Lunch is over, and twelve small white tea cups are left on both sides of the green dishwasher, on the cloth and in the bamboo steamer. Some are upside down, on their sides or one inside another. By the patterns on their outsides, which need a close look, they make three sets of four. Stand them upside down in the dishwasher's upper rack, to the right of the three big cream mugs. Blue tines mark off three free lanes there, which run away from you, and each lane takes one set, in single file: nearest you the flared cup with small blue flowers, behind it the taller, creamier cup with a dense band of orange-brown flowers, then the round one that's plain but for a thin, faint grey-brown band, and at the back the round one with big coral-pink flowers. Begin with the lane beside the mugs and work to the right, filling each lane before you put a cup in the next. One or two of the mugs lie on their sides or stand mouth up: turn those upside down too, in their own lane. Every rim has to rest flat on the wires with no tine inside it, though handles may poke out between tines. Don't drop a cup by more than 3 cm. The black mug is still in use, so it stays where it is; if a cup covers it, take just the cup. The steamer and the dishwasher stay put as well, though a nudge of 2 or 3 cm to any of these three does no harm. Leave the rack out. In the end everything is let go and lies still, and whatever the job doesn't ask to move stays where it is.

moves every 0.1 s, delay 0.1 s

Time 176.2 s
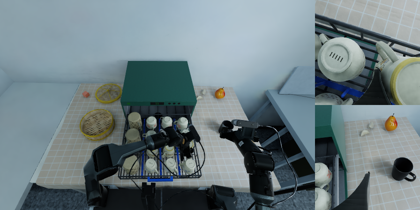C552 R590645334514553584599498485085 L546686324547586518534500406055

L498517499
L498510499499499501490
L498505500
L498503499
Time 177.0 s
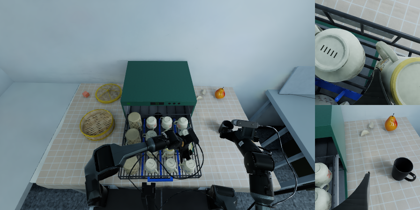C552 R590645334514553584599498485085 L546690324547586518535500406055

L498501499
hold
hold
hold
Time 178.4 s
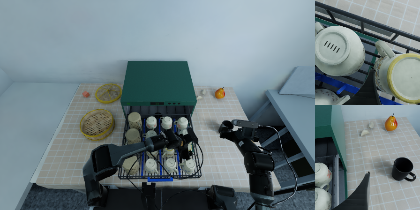C552 R590645334514553584599498485085 L543684323547586518536500407066

L450456511501492498500
L439458517501489498500
L430465523502485497500
L426469524502483497500
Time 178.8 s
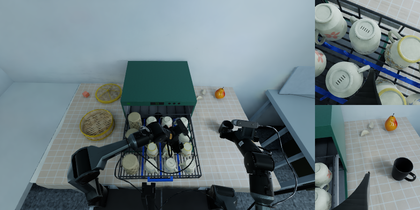C552 R590645334514553584599498485085 L526668328549584525545500411066

L423473522503482496500
L420475520504481495500
L420477517506479494500
L421477516507478493500
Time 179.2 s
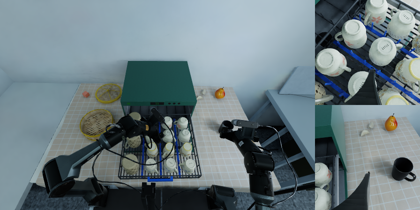C552 R590645334514553584599498485085 L504659335548579538561501421066

L420479510508477493500
L419481506509476493500
L417485500511474493500
L417487496512473493500
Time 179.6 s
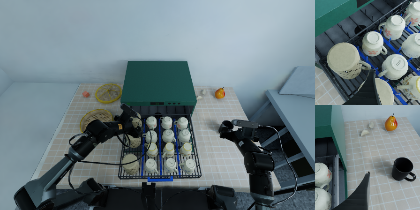C552 R590645334514553584599498485085 L474650338540570559582501443066

L421490493512471494500
L425491493513471496500
L445494495510477497500
L460496497508483498500
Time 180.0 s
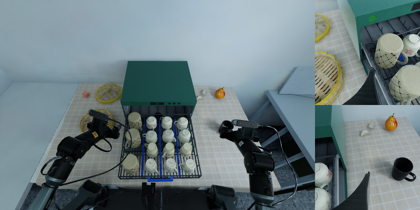C552 R590645334514553584599498485085 L449646336522558578596501472066

L479497499505491499500
L490501501503496500500
L498502502
L500502502
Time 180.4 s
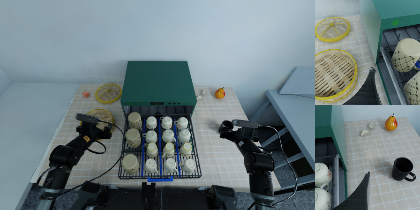C552 R590645334514553584599498485085 L443645335516554582598502480066

L501502502
L501502502
L501501502
hold
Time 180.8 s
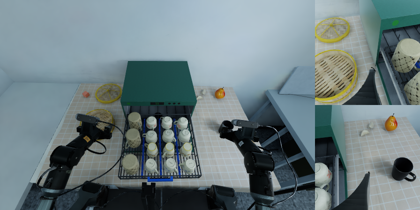C552 R590645334514553584599498485085 L444645335516554583598502479066

hold
hold
hold
hold
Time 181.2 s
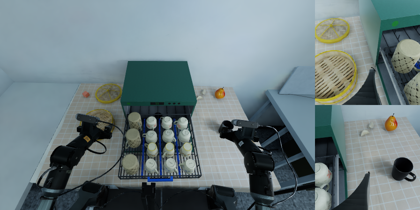C552 R590645334514553584599498485085 L444645335517553583598502479066

hold
hold
hold
hold
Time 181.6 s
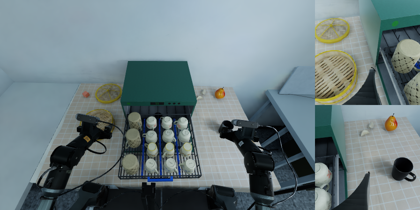C552 R590645334514553584599498485085 L444645335517553583598502479066

hold
hold
hold
hold
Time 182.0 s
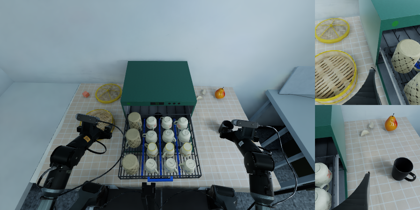C552 R590645334514553584599498485085 L444645335517553583598502479066

hold
hold
hold
hold
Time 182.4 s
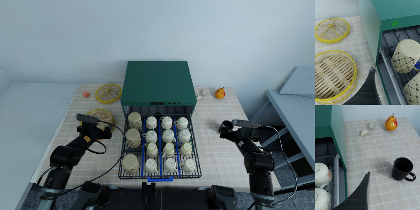C552 R590645334514553584599498485085 L444645335517553583598502479066

done
